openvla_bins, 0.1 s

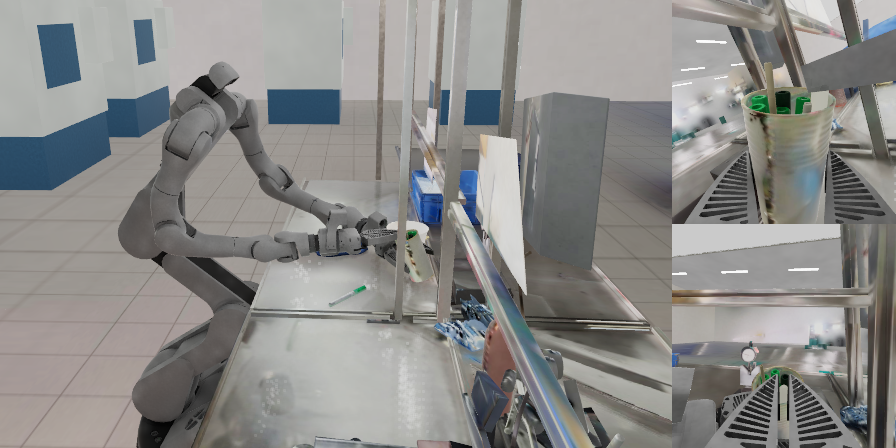R 183 32 1800, 99 -10 8, 10 31 -95, 11. L 256 112 1830, 62 38 -69, -76 50 -41, 95. Camera 837, 0 -94 -34

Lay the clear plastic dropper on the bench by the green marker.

123 115 123 128 128 128 11 128 129 129 128 128 128 192
